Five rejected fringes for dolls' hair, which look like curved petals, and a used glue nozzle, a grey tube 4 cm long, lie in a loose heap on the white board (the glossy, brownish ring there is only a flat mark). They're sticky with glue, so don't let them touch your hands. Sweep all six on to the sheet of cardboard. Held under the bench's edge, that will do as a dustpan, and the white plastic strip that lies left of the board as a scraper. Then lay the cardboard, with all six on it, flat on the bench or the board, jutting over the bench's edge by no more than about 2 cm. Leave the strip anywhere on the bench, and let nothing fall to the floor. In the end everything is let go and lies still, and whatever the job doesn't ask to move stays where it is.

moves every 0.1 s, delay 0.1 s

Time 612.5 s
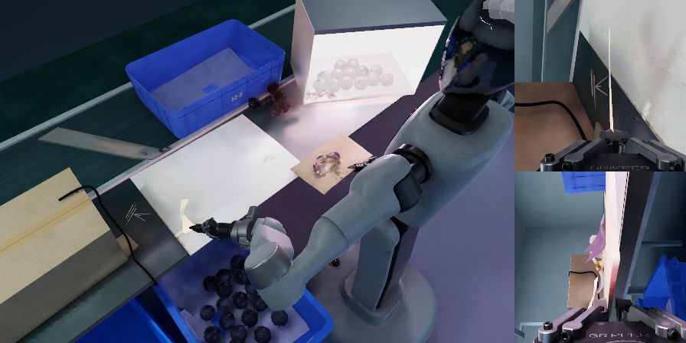C552 R595793482400502494502600501008e713717497 L440776402416544531542590487001e509678320

R500502548 L482520463504490517499e502544513
R500502549 L482521462504490517499e506548513
R500502549 L481520462504490517499
R499503549e493505502 L481519463504490518499
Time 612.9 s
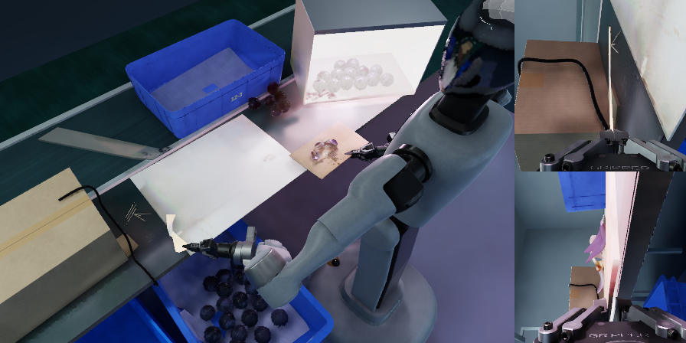C552 R595793503400502494502600502008e711716501 L434785386404518520518598499001e510697327

R496505536e493509499 L486521474502493512499
R493507523 L491523484500496506499
R492507510 L493516492500498503499e512521504
R493506508 L497515496e512517500
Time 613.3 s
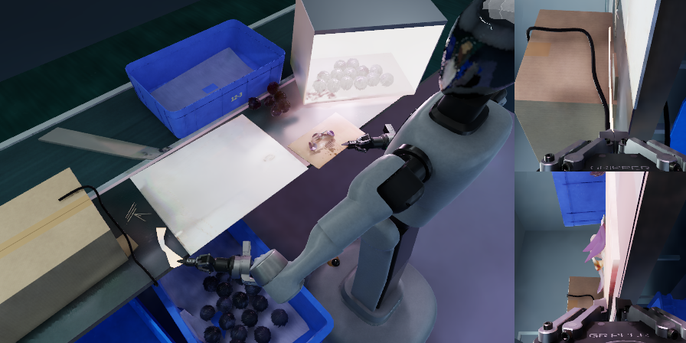C552 R593795515400502494502600502008e708718502 L430794378401504512504600503001e513712333

R495504505 L497510496
R497504503 L498506498
R498503502 L499502499
R499502501
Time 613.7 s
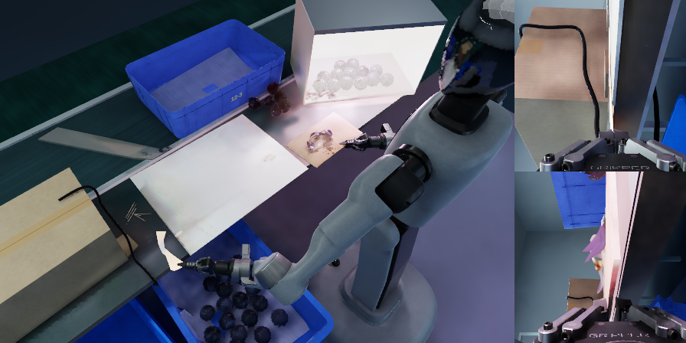C552 R592796517400502494502600502008e706720502 L429797377401503512504600503001e516716334

R500502500
R500502500
R500502500
R500502500
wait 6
R500500500500499500523 L500500501500500500529
R500500500500499500523 L500500501500500500529
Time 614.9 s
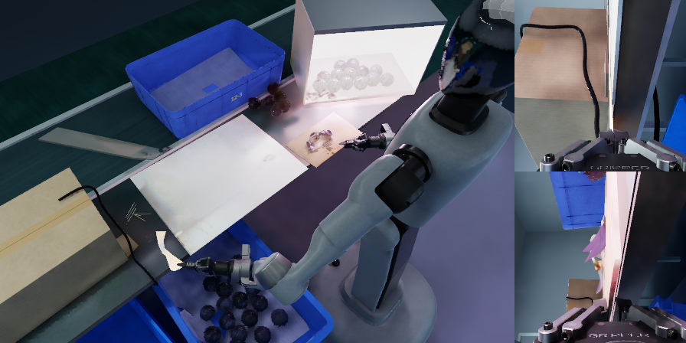C552 R592797517400502494502600502008e706721502 L429797377401503512503600503001e516717334

R500499500500500500519 L499499500500500500523
R499498499499500501505 L499499500500500500506
R500498499
hold
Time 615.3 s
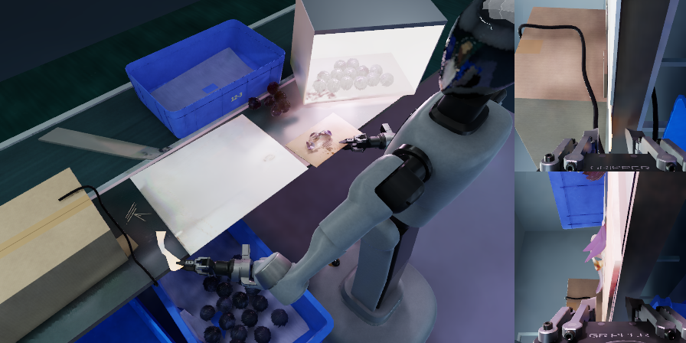C552 R592797517400502494502600502030e706721502 L429798377401503512504600503029e516717334

hold
R505500493 L512499499500500498500
R511500486 L524500498499500497500
R516501482 L532502498499500496500
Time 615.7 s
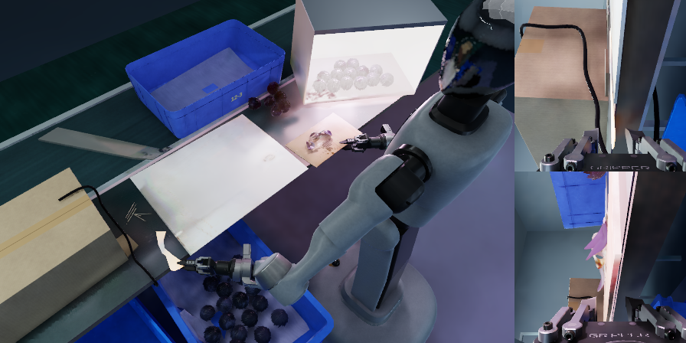C552 R593797516400501494501600502030e706720501 L432797377401504511505600503029e516715332

R516500483 L533502499500500495500
R505492487 L529496499499503492500e504483477
R495484491 L525491500499505489500e501470473
R492486500 L520483499498507486500
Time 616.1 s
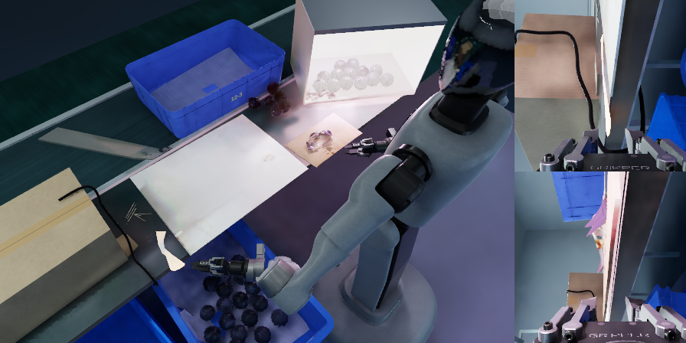C552 R597797510400502494502600501030e709718501 L442797376402512513512599501029e517712327

R494494505 L518481503498508485500
R496499506 L513486503499506490500
R495499507 L513490505500505491500
R494500508 L511491503499505491500
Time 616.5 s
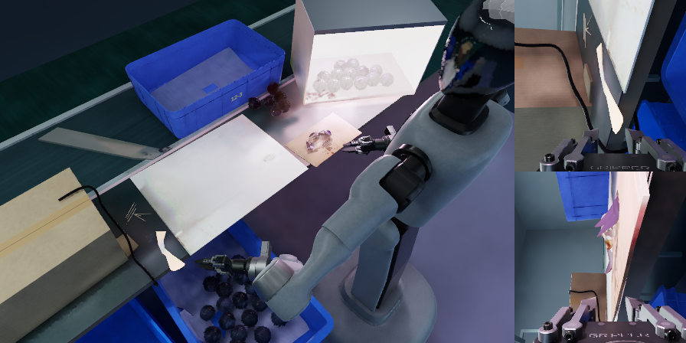C552 R594793510400502493502600502030e710717502 L448790375407530521530595496029e514691318

R494499509 L508488501499505492500
R495499508 L509492502500504493500
R496500505e501503496 L506494501500502496500
R496500505e500504496 L504498502
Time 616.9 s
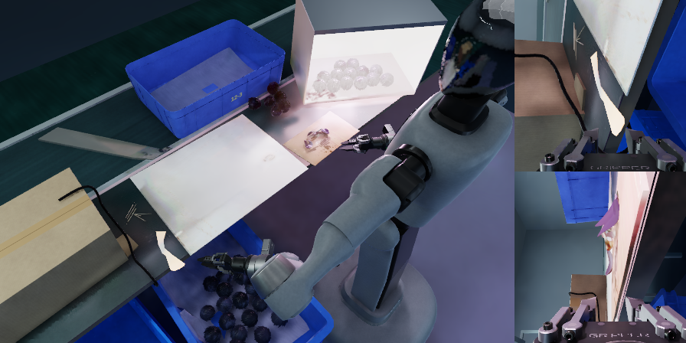C552 R592793513400502493502600502030e709717502 L450787375412540526539592492029e513680316

R497500505 L503500501
R496500506
R495500506
R495499506
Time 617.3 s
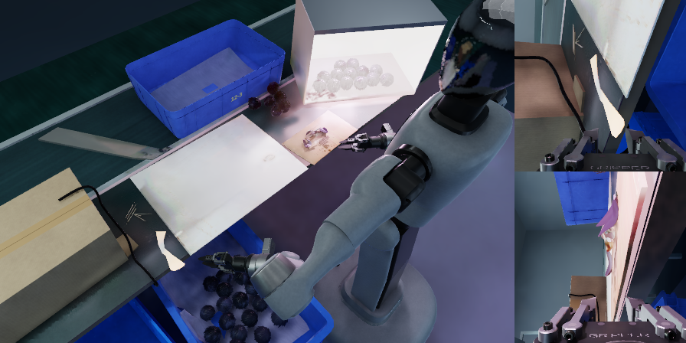C552 R591793514400502494502600501030e709718501 L451786376412540526540591492029e513679316

R496499506
R498499504
R499500503
hold
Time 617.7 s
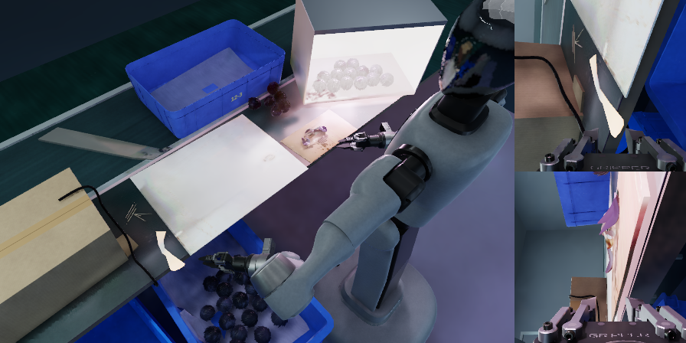C552 R590793515400502493502600502030e708719501 L451786376412540526540591492029e513679316

hold
hold
hold
hold
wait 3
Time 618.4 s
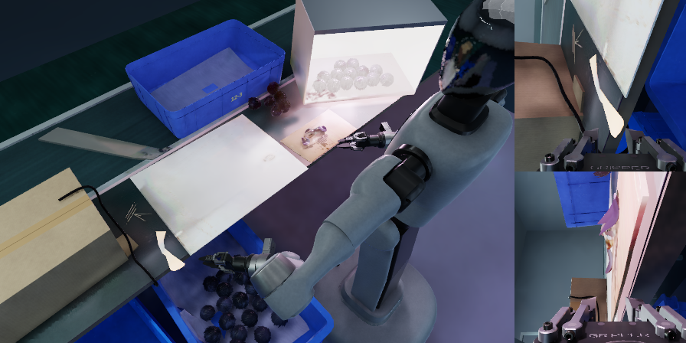C552 R590793516400502494502600502030e708718501 L451786376412540526540591492029e513679316

R507499491
R515499483
R526489481500503493500
R533479484500507488500
R532470486500507488500
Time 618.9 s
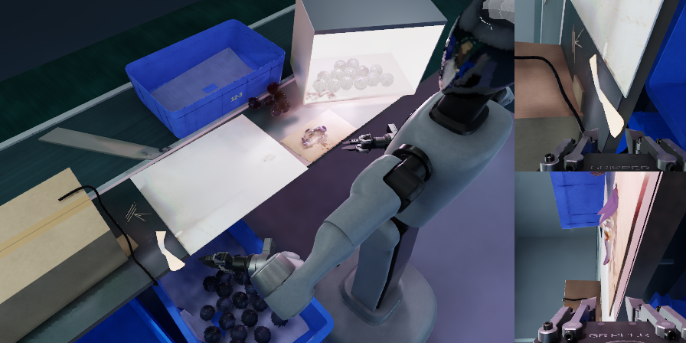C552 R597791512400508499508600502030e714711502 L451786376412540526540591492029e513679316

R526472485499506489500
R517479488499504492500
R511487490500502495500
R506494494
